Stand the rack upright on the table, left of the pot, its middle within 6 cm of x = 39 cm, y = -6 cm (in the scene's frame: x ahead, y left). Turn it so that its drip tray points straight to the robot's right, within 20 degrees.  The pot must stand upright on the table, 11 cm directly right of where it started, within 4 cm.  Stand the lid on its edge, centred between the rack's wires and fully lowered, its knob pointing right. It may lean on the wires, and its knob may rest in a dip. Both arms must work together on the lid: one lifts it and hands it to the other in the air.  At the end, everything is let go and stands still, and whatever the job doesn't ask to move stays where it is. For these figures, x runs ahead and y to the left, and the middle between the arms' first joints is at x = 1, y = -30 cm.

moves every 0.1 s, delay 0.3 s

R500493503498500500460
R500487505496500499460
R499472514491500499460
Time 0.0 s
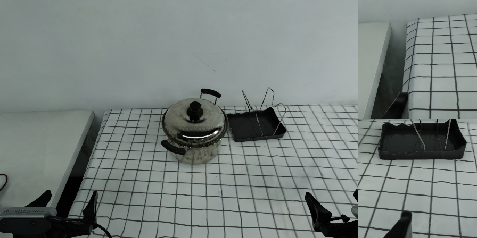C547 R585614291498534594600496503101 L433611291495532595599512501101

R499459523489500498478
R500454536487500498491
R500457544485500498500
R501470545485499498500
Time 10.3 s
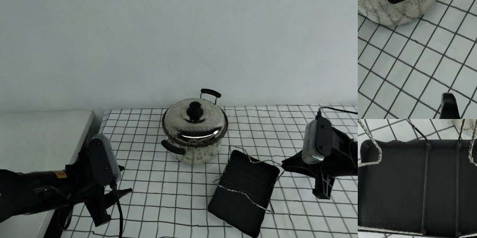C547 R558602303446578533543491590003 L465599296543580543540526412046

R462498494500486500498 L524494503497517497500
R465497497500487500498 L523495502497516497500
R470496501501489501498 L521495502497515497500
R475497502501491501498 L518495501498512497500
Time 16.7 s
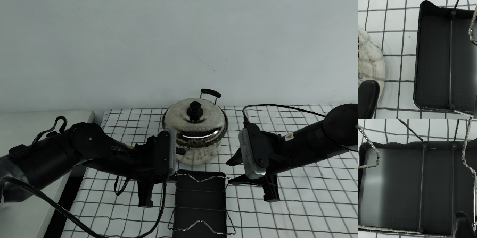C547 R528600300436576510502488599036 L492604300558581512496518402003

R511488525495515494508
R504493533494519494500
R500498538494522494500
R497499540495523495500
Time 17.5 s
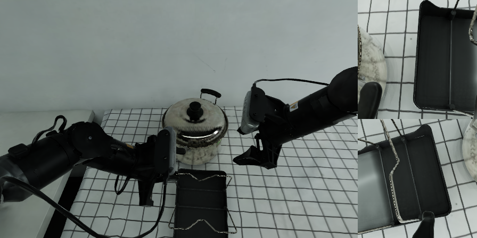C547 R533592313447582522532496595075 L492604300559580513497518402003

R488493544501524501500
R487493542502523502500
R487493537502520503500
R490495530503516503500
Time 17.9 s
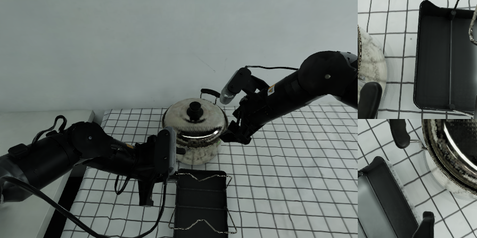C547 R529590326455583533556498583075 L492604300559580513497518402003

R491496525503513503500
R491496522503511502500
R492496520503509502500
R493497517502507501500
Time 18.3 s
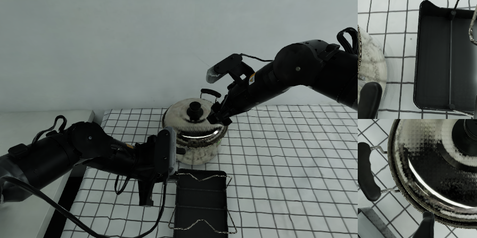C547 R525588335461582543573499568075 L492604300559580513496518402003

R495497515502506501500
R496498512502505501500
R497499511502504500500
R496498512503504500500
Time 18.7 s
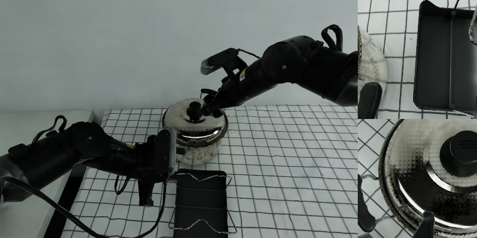C547 R523587340463580547579501561075 L492604300559580513496518402003

R495498513503504501500
R496498511503503501500
R498499508
R499500506
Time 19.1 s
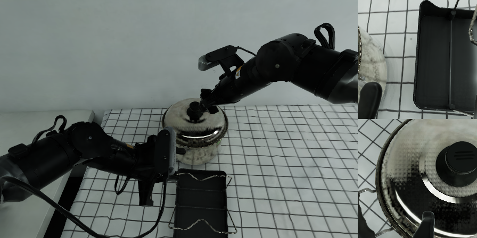C547 R521586342465579550583501556075 L492604300559580513496518402003

R499500506
R499500505
R499500505
R499500504
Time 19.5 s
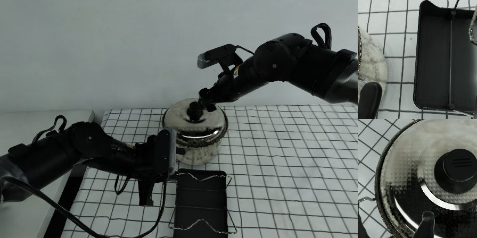C547 R521586343465578551584502555075 L492604300559580513496518402003

R499500503
hold
hold
hold
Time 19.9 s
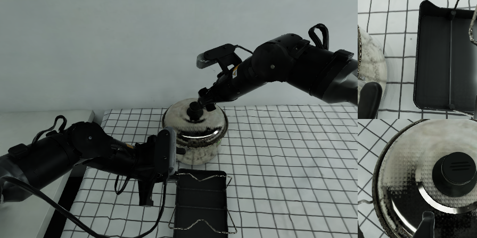C547 R521586344465578552584501555075 L492604300559580513496518402003

hold
R497505504500500500493
R494509508499500500493
R488519515499500500489
R484525519500500500492
R487520515
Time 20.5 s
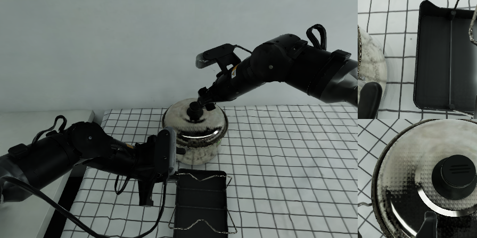C547 R520587345465578552584501555070 L492604300559580513496518402003

R488519514
R490515513
R490515513
R494510508
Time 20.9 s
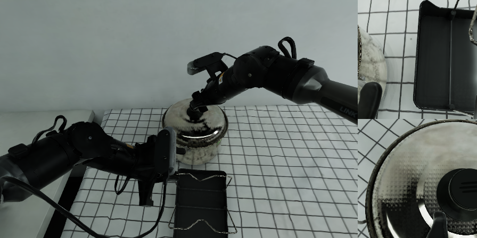C547 R516594351466578552584501555061 L492604300559580513496518402003

R495509507
R496508506
R496508507
R497508506
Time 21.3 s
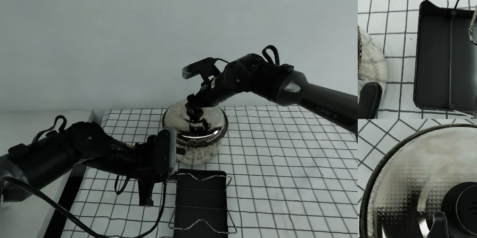C547 R513599354465578552584501555061 L492604300559580513496518402003

R497506505
R497505505
R497506505
R498505504
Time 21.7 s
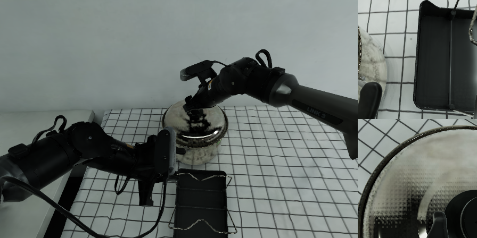C547 R512602356465578552584501555061 L492604300559580513496518402003

R499503502500499500482
R500501501500499500482
R500499501500499500491
hold
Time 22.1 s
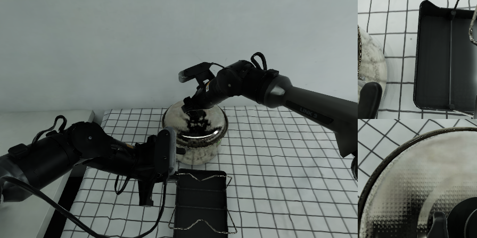C547 R511605358465578552584501555057 L492604300559580513496518402003

hold
hold
R500501499499500500460
R500501499499500500460
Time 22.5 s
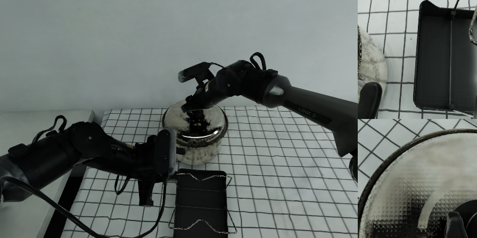C547 R510604358465578552583500555043 L492604300559580513496518402003

R501501499499500500465
R501501499500500499465
R501501499500500499465
hold
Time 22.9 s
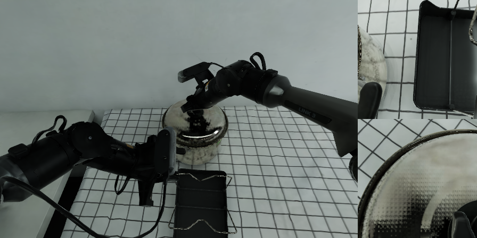C547 R510604358465578552583500556036 L492604300559580513496518402003

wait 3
R501502499
R502503499
R510505499499501500490
R518506499
R530506499
R541507500
R550508501 L496500502500497500499
R553507501 L492501504500495500499
R553507501 L483502508498488500499
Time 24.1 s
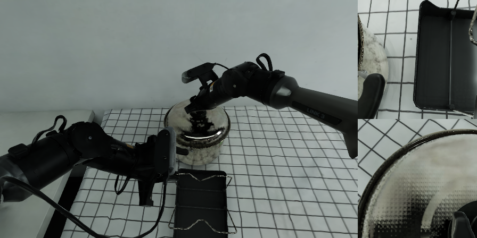C547 R514604357463577552582501557036 L492604300559580513496518402003

R552507500 L473505511497481500499
R546507500 L467507514496477500499
R541506500 L464508516497475500499
R527503501 L464509516497474501499
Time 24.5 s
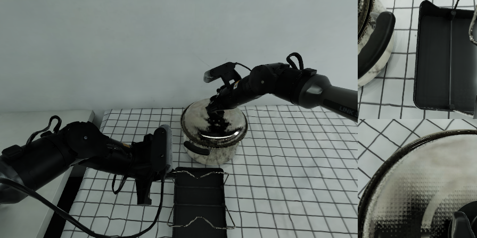C547 R528604357463577552583501556036 L490603301558580516503517402003

R515500501 L464509516497474500499
R507496500 L464508516497473500499
R503491500 L464508516497474500499
R503482500 L465508516497473499499
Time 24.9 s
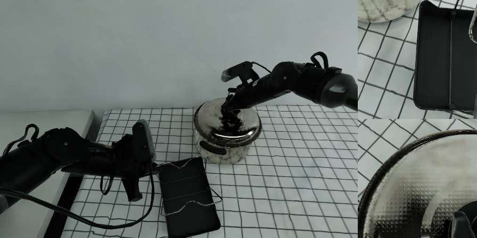C547 R538604357464577552583501556036 L479604305553580527528513405003

R503474501 L465508516497474499499
R502464502 L466508515498473499499
R502456504 L466508515498474499499
R502458505504501501490 L466507516498473499499
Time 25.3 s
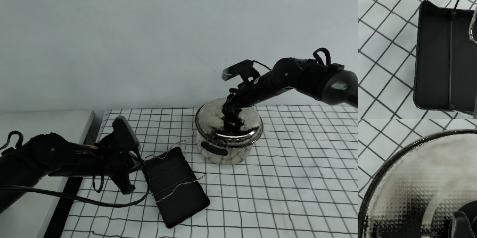C547 R538603357465579550583502556036 L470606309545581538554509416003

R502464504504501501490 L466507516499474499499
R502475503503501501490 L466507516499473499499
R502481503503501502490 L466507516499473499499
R501486504504501502490 L467508517499473498499
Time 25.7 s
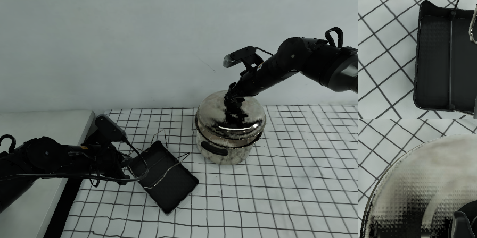C547 R538594357465580548582502556036 L461608313535581546575505434003

R501487504504501502490 L467509517499474498499
R502487504504501502490 L467509518499474498499
R502487504504501502490 L466509518500474499499
R501488504504501501490 L468509518500475499499
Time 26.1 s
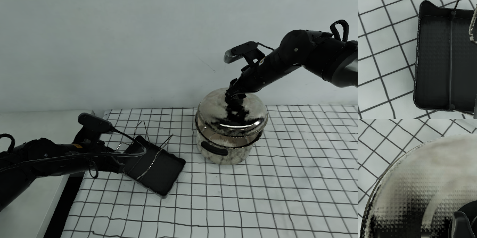C547 R538591356465581548582502557036 L452609317523581553591502458003

R500490503503501501490 L471507517502478499499
R499493503 L478505515502484500499
R499497502 L484505513503489500499
L489507511503493501499
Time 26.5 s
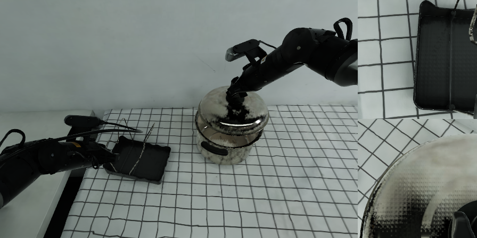C547 R539590357465580549583501556036 L444612321510583555599498485003

L491508510503495501499
L492509508503496501499
L493508505502497501499
L495509504
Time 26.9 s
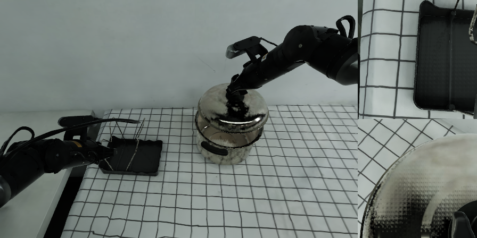C547 R539588358465579551583501556036 L440614323504583556600497498003

L496509504
L496510504
L497508503
L497506502
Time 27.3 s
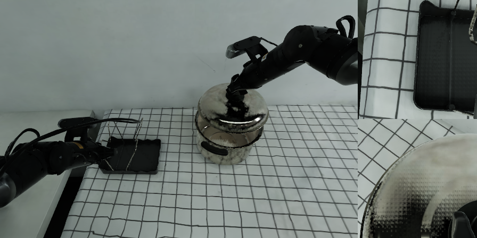C547 R539588358465579551583501556036 L439616324503582557600496501003

L497506501
L497506501
L497506501
L497506500
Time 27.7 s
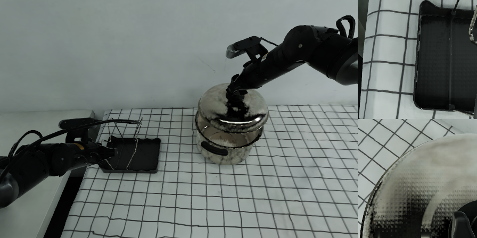C547 R539588358465579551583501556036 L439617325502581558600496501003

L498505500
L498504499
L498504498
L499504498
L499503498
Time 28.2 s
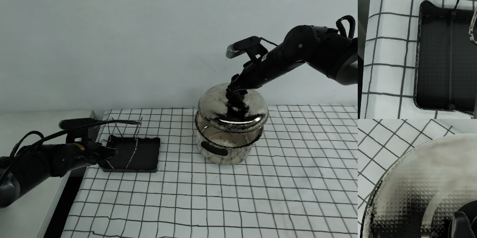C547 R539588358465579551583501556036 L439618326502581559600497501003

L499503498
L500503498
R497499500500502502490 L500503498499501501534
R494498501499503504490 L500503498499501501534
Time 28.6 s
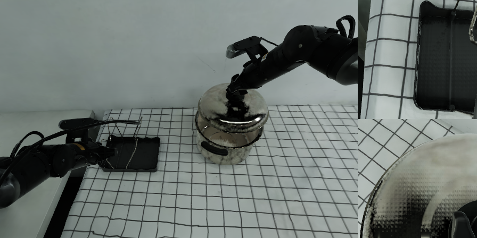C547 R539588358465579551583501556036 L439618326502580559600497502003

R486496502497507509490 L500501499499501500523
R479494502496509513490 L501496502
R473493503494512517490 L501495502
R469491503493513519490 L502495502
R468487502492514519490 L501495502
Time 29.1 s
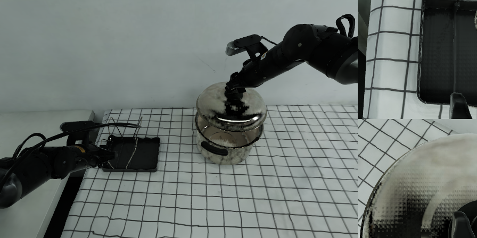C547 R537587358464577552586505551036 L438620325501582557600499500035

R468484502492514519490 L501495502
R469482501491513520490 L501493499
R469483500490513520490 L500491496
R470486498489512519490 L500487491
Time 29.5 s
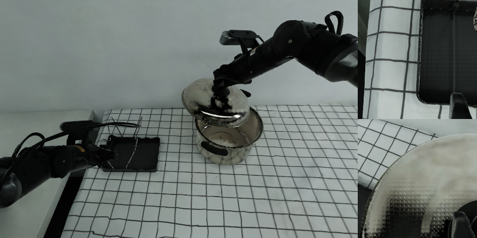C547 R527583359458573554590524537036 L438619325501582557600498500035

R470488497488512519490 L500483488
R471490496488512519490 L501477486
R471491496487512519490 L502473487
R471493496487511519490 L504469491502501501495
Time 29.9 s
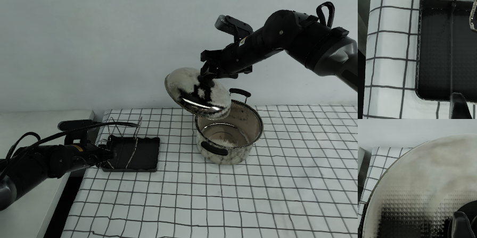C547 R517576360451567556587545521036 L438617323502582557600498500035

R471493497487511519490 L506468494502502501495
R471494497487511519490 L509467500503503502500
R471494497488511519490 L511466505503503502500
R472496497487511519490 L512465508503503501500
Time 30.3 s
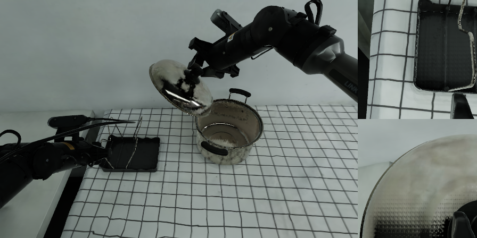C547 R508573359446564555577563502036 L439608320502581558600497500032

R472497497487511519490 L512464510503503501500
R473498497487511519490 L513464509503503501500
R473499496487510519490 L513465508503503501500
R474501496486510519490 L512467507502502502500
